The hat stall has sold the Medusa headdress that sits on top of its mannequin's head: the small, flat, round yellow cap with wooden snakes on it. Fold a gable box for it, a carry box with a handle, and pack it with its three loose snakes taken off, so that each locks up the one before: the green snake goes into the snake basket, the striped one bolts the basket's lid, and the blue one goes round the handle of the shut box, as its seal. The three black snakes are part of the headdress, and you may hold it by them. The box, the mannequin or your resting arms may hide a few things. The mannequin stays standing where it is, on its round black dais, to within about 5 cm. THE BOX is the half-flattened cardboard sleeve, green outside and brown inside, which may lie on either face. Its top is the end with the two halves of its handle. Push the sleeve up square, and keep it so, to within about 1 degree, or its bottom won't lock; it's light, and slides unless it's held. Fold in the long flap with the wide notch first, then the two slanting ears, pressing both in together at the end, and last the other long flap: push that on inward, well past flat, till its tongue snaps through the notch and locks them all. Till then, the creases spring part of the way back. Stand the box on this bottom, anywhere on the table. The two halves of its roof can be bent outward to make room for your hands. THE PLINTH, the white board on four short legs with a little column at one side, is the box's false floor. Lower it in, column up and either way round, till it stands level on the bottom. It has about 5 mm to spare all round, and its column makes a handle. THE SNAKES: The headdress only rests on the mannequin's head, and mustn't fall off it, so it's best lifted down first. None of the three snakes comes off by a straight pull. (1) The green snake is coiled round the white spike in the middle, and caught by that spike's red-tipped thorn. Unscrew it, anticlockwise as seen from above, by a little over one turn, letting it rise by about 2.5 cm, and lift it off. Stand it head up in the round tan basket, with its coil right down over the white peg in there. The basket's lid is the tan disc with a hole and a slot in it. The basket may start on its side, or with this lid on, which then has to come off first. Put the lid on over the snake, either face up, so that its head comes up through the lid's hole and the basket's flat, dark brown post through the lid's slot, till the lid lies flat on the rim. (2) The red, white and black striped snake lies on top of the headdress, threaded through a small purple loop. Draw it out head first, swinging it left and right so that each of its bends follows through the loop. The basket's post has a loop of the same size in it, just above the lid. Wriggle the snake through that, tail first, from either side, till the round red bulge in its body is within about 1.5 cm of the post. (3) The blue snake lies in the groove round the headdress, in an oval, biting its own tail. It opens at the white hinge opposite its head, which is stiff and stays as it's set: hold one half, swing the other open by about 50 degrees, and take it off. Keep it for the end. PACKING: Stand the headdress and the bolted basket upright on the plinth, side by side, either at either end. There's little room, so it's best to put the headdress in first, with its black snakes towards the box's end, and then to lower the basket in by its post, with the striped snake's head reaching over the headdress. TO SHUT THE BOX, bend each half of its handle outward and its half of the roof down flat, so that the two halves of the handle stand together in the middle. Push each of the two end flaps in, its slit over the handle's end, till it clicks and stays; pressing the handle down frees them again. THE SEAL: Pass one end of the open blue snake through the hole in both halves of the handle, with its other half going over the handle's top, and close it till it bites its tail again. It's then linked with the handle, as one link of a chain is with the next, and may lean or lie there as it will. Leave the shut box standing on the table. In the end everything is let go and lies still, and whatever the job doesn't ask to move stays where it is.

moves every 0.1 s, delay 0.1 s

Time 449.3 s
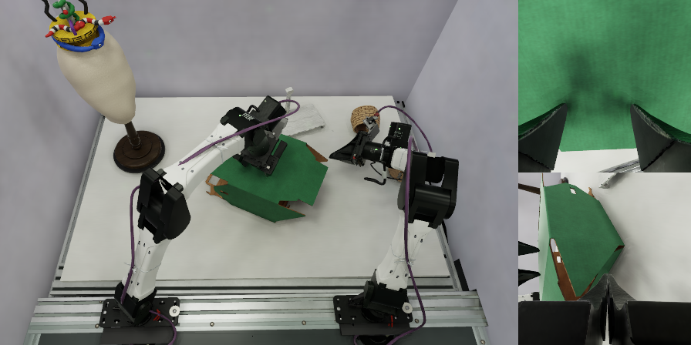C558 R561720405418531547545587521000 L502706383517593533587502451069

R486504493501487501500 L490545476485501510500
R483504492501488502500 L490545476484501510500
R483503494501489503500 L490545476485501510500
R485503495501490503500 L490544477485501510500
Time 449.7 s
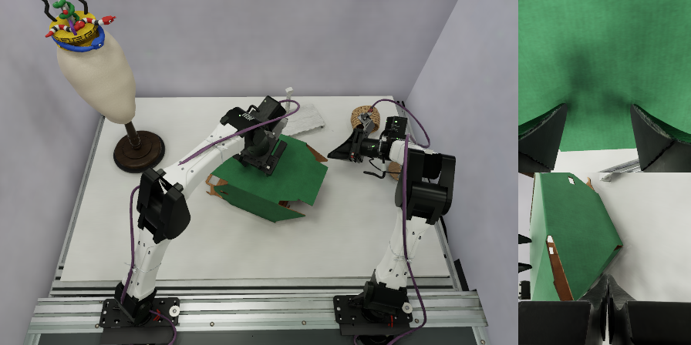C558 R559720405415533541547584529000 L502706383517593534587502451069

R486502497501490503500 L490544476485501510500
R489501497500492504500 L489545477484501510500
R491501496499493505500 L489545477484501510500
R493502494497495505500 L490545477485501510500
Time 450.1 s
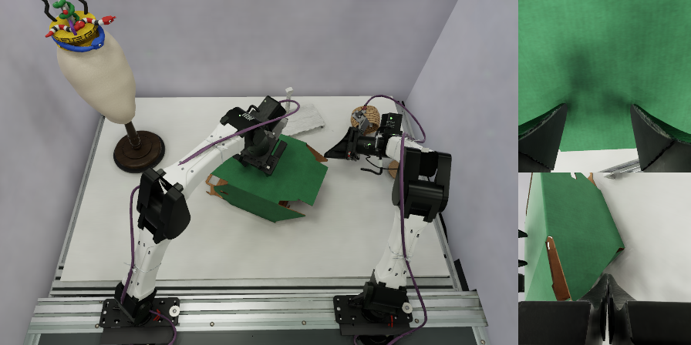C558 R556720406413534537547581535000 L502706383517593534587502451069

R494502495497496506500 L491544476485501510500
R494502496497496506500 L491544476484501510500
R494501496497496506500 L490545477484501510500
R495501496497496506500 L490544477485501510500
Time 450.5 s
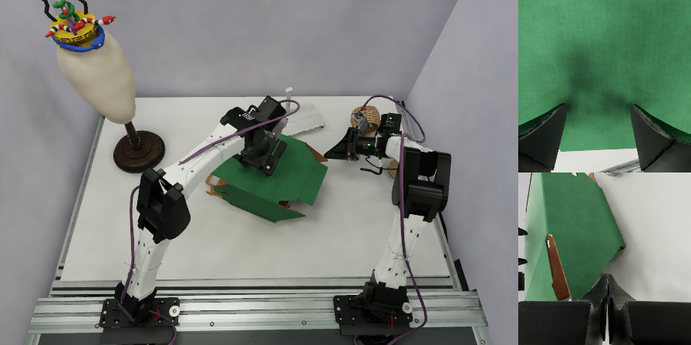C558 R556720405413534536546581535000 L502706383517593534587502451069

R495501496497496506500 L490544476485501510500
R495501497497496506500 L490544476485501510500
R495501497498497505500 L489545477484501510500
R495501497497497505500 L489545477484501510500
R495501496497497505500 L490544476485501510500
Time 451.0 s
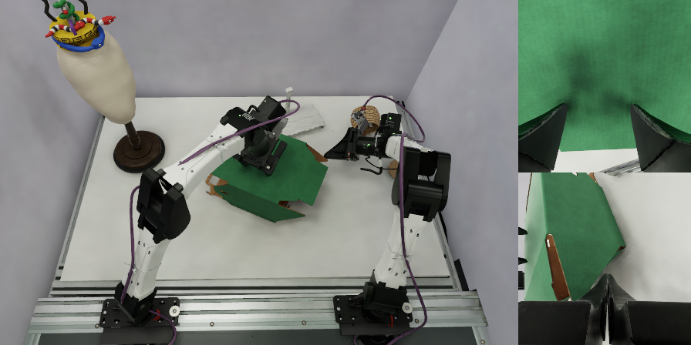C558 R556720405413534536546581535000 L502706383517593534587502451069

R495501496497497505500 L491544476484501510500
R495501496497497505500 L490545476484501510500
R495501496497497505500 L490544477485501510500
R495501496497497505500 L490544476485501510500
R495501497498497505500 L490545476484501510500
R496501498498497504500 L490545476484501510500
R497499499499498503500 L490545476484501510500
R498498500 L490545476484501510500
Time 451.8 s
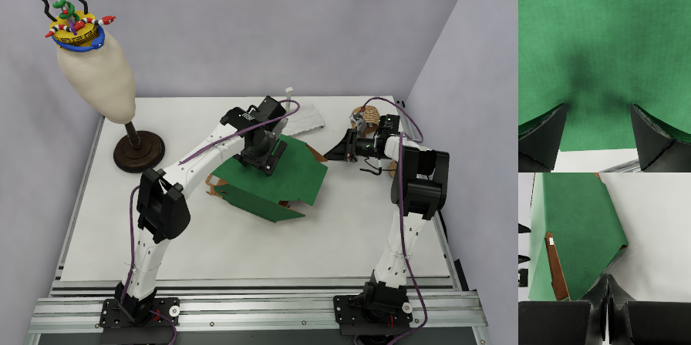C558 R555721404411531533542584534000 L502706383517593534587502451069

R498497500 L490545476484501510500
R499498500 L490544476485501510500
R499498500 L490545476484501510500
L490545476484501510500
L490544476485501510500
L490544476485501510500
R489499496500498501500 L490544476484501510500
R479500493499496501500 L490545477484501510500
R474502486493496505500 L490544476484501510500
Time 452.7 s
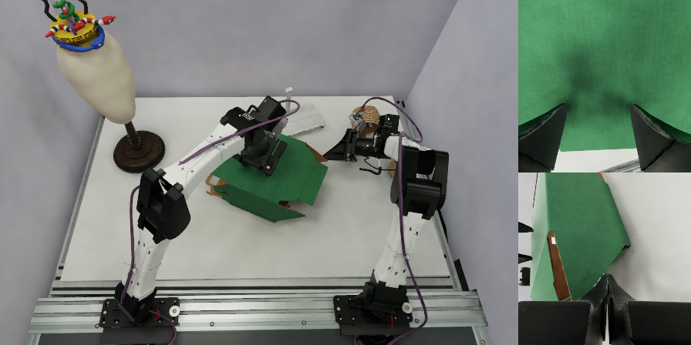C558 R554721404410530532541584535000 L502706383517593534587502451069

R473503478487498509500 L490545476484501510500
R474504476482499512500 L490544476485501510500
R474504478479500513500 L490545476485501510500
R469498487481499513500 L490544476484501510500
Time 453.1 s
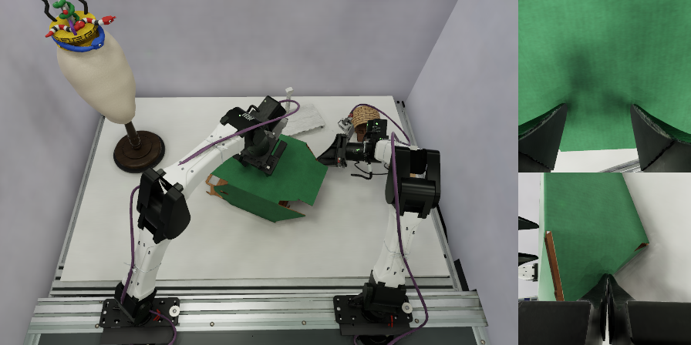C558 R546723399408528526535590527000 L502706383517593534587502451069

R463497491481498513500 L490545477484501510500
R483498489485500510500 L490544476484501510500
R507499487488503506500 L490544476484501510500
R530498486492506502500 L490544476484501510500
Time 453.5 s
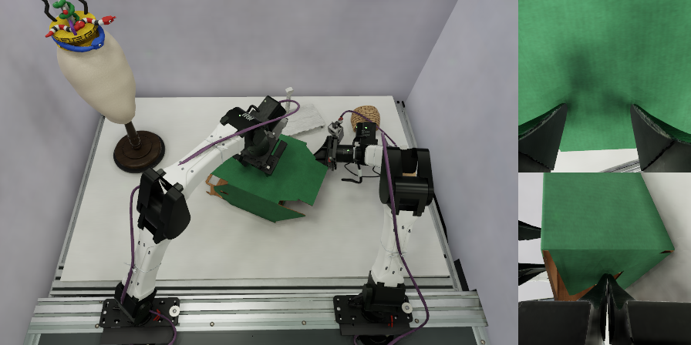C558 R538722397405522522526595515000 L502706383517593534587502451069

R542497486494508500500 L490544476484501510500
R541497475498508495500 L490545476484501510500
R533495462501507490500 L490545476484501510500
R520493459503504489500 L490544476484501510500
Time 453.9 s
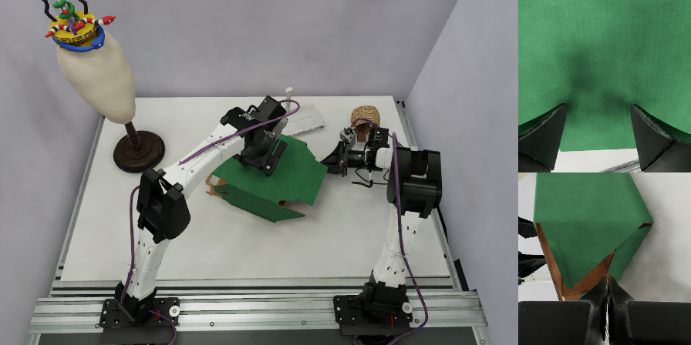C558 R548724394407523527526596506000 L502706383517593534587502451069

R514494457505504485500 L491544476484501510500
R512500457505505482500 L491545476484501510500
R511506460503506483500 L491544476484501510500
R507507461502508482500 L490544476484501510500
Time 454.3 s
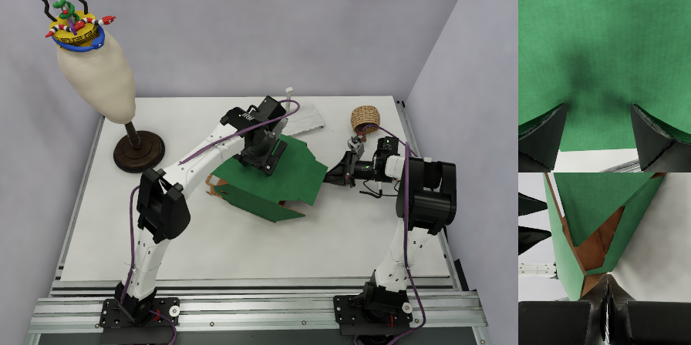C558 R550720380409531529535593510000 L502706383517593534587502451069

R501507463502509480500 L490544476484501510500
R498508466501509482500 L490544476484501510500
R495505468502510481500 L490545476484501510500
R492505469502510481500 L490544476484501510500
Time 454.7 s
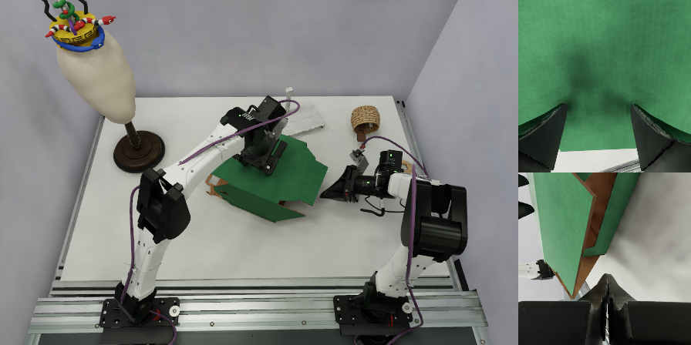C558 R549720368416543534548587510000 L502706383517593534587502451069

R493508470500511482500 L490544476484501510500
R493507469500512482500 L491544476484501510500
R494508470500513482500 L491544476484501510500
R496510472499513483500 L491544476484501510500
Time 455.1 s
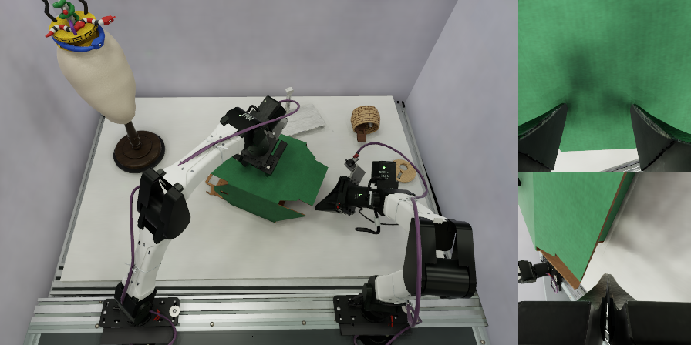C558 R544719357424553538561579511000 L502706383517593534587502451069

R493509472498516484500 L490544476484501510500
R491510472497519484500 L490544476484501510500
R492513473495519486500 L490545476484501510500
R488512479496524487500 L490544476484501510500
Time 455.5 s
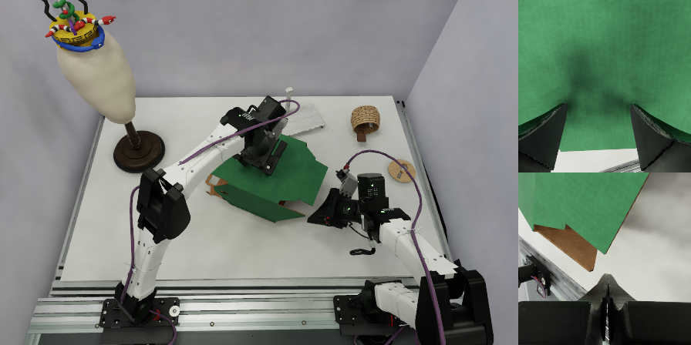C558 R537717346433561543571570511000 L502706383517593534587502451069

R485512488496529488500 L490545476484501510500
R488514494497528489500 L490544476484501510500
R491514515500530493500 L491545475484501510500
R496513538503534496500 L491544475484501510500
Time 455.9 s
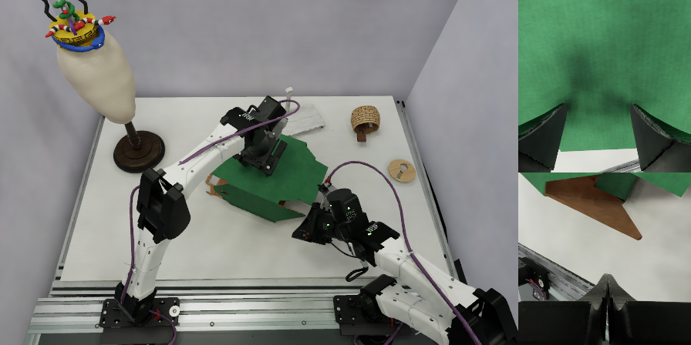C558 R526717336442568545577563505000 L502706383517593534587502451069

R496510546506532498500 L491545476484501510500
R498503543512528503500 L490545476484501510500
R504491543519526508500 L490544476484501510500
R506481545525525513500 L490545476484501510500
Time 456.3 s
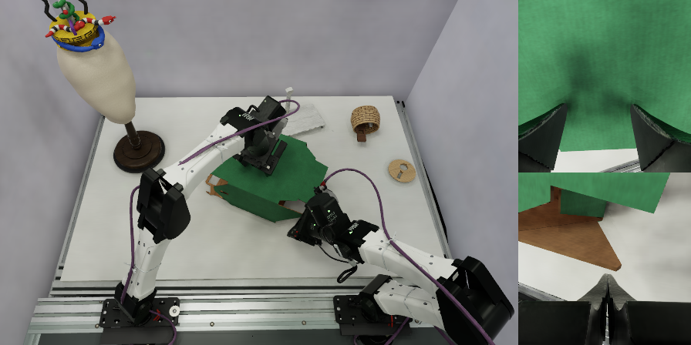C558 R524724342457572554581558487000 L502706383517593534587502451069

R509488539524524512500 L490545476484501510500
R506489536524523512500 L490544476484501510500
R502487536525523513500 L490544476484501510500
R499485535525523513500 L490544476484501510500
